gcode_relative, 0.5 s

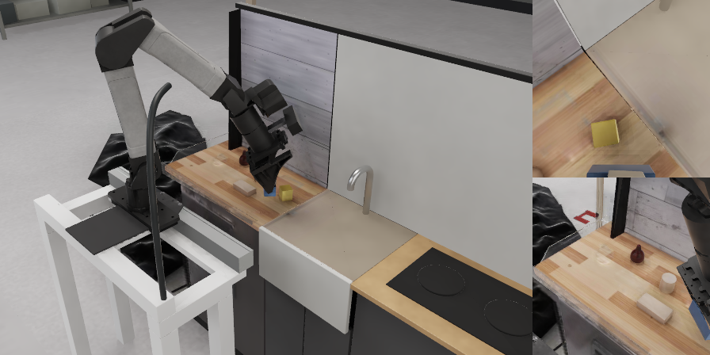R 253 -146 58, 40 -31 -86, -63 -78 -1, 55. Camera -515 -940 714, 60 62 -50, 72 -69 0

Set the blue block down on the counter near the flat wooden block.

G91 G1 X-2.3 Y0.0 Z-18.9 A-0.2 B-0.3 C-0.6 S14.5
